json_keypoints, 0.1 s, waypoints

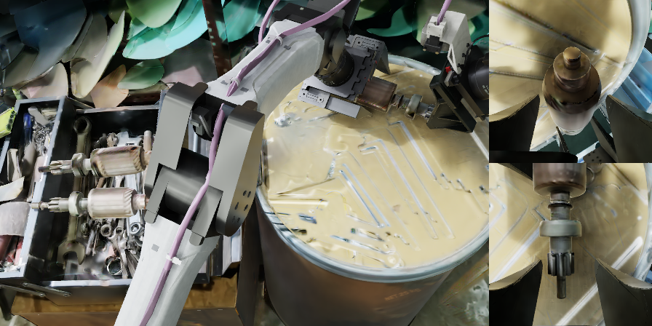R 489 -210 33, 31 63 -71, 89 -45 0, 53. L 527 -112 30, 35 -36 -86, 79 -39 48, 70. Camera -1 7 697, 51 11 -86, 5 -99 -9
{"right": {"points": [450.9, -286.2, 117.6, 455.7, -193.7, 33.0, 521.3, -226.4, 32.6]}, "left": {"points": [485.6, -68.6, 134.0, 562.7, -129.8, 51.8, 491.7, -95.0, 8.7]}}

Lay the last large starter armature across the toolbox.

{"right": {"points": [448.3, -283.0, 114.2, 452.8, -191.1, 29.2, 517.0, -223.9, 27.7]}, "left": {"points": [485.9, -67.0, 134.5, 563.1, -128.3, 52.9, 493.2, -94.1, 9.6]}}
